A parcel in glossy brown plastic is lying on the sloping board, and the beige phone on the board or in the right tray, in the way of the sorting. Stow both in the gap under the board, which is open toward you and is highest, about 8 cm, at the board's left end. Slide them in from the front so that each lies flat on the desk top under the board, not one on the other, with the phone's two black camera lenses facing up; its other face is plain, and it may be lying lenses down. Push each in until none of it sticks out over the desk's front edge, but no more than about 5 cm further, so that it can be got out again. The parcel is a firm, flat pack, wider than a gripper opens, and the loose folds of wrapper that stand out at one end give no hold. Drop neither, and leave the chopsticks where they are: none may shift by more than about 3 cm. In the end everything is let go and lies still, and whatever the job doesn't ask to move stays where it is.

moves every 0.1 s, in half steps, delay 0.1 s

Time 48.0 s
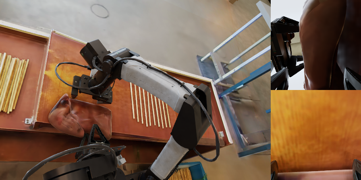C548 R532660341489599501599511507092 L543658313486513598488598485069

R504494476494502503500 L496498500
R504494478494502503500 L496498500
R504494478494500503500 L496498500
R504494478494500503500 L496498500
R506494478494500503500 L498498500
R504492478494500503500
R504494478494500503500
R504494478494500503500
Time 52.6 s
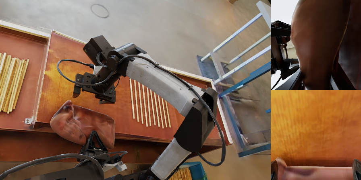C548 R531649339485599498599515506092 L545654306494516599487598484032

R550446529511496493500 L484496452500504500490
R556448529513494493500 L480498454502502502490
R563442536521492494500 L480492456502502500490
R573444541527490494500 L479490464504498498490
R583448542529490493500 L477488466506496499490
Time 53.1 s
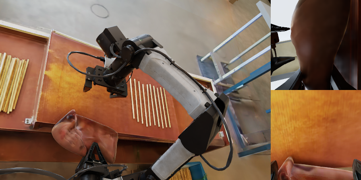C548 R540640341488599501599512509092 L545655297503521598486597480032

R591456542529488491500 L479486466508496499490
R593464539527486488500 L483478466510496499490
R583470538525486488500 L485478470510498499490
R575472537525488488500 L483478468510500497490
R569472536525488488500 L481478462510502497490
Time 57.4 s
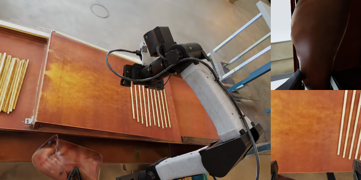C548 R564629348494597523598501521092 L537670282505526597492596475032

L502480504514504505490
L502480504514504505490
L504480504514506505490
L504482504514506505490
L504482504514506505490
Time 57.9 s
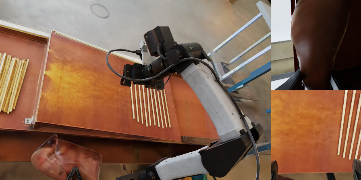C548 R564628349494597523598501521092 L537670282505525597492596475032

L504482504514506505490
L504482504514506505490
L501480510514504503490
L500478518514502501490
L497476532514498499490
L500474540514496497490
L506474547516494495490
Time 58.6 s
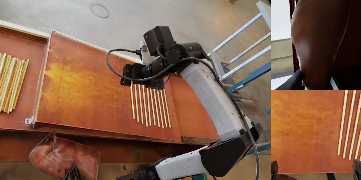C548 R564629349494597523598501521092 L534670286501526597493596474032

L514476549516492497490
L517478552518490498490
L521476552519488494490
L526478549519488492490
L524482546519488490490
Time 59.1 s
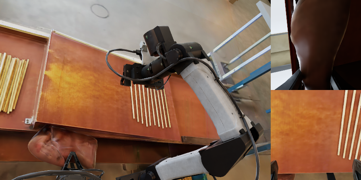C548 R564629349494597523598501521092 L533670295494525597493596475032

L524488548517486488490
L521490552517484486490
L521494554516484483490
L523496550514486483490
L524496544511490485490
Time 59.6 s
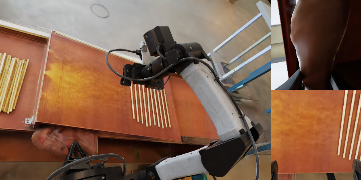C548 R564629349494597523598501521092 L534673305483519597496598481032

L523498536509494487490
L519500530507496487490
L518500526507498489490
L516502522505498488490
L516504522505500488490
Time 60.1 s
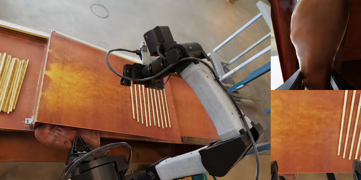C548 R564629349494597523598501521092 L535674310478516596498599484031

L517502516503500490490
L513506513503502492490
L513508513503502494490
L511508511503502494490
L511506509503502494490
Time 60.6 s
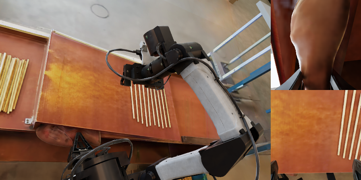C548 R564629349494597523598501521092 L536674313476514596500599485031

L510504505
L510504503
L508504503
L508504503
L510504503
L508504503
L510506503
L508504503
L510504503
L508504503
L508504503
L508506503500504496509
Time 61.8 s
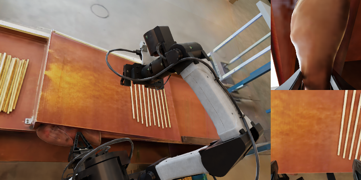C548 R564629349494597523598501521092 L536674313476514596500599486031

L508508503
L508510503500504496514
L510510503500504496511
L510510503501504494517
L510508505501504492510
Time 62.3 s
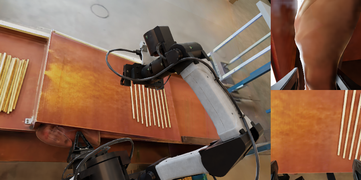C548 R564629349494597523598501521092 L536675313475514596498599485047

L510508503501504492518
L510512503499506494513
L510514503499506494508
L512514503499506494500
L512512503499506494500
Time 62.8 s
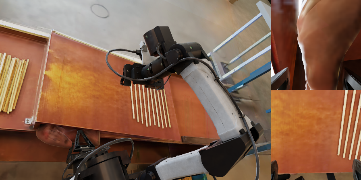C548 R564629349494597523598501521092 L536675313475513596499599486066

L512510503499506494500
L512510503499506494500
L513512493497510494500
L514512481493516493500
L518514457489526493500
L524512438483534490500
L532508441483534486495
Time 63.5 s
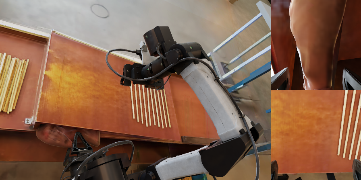C548 R564629349494597523598501521092 L535675309478515596496599484066

L528510452481528484495
L517514467481518488488
L510516475481514492491
L510516481482512494490
L510518483482510496494
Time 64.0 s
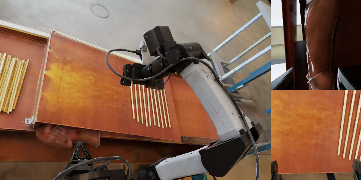C548 R564629349494597523598501521092 L538672302490521597500598479051

L509522487486510497478
L513520489488510495481
L515518491489510493490
L515518491491510493500
L517518493491508493500
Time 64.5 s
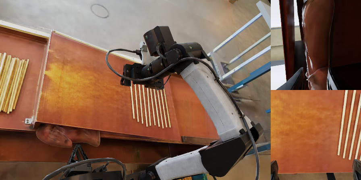C548 R564629349494597523598501521092 L537673301490523597498597477030

L517516493491508493500
L517516493491508493480
L519514494491508491480
L521514494491508491490
L523512494493510489500
